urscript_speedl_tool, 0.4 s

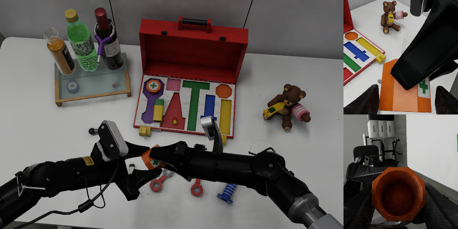R -25 684 223, -91 32 26, 32 95 -7, 44. L -45 684 212, 80 52 29, 45 -22 -86, 54. Camera 954, 0 91 42, 100 0 0

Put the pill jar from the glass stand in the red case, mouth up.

speedl(in_tool([0.000, 0.000, 0.000, 0.00, 0.00, 0.00]), a=5) # right
rq_move(255) # right
speedl(in_tool([-0.001, -0.001, -0.009, 0.00, 0.00, 0.00]), a=5) # left
rq_move(116) # left
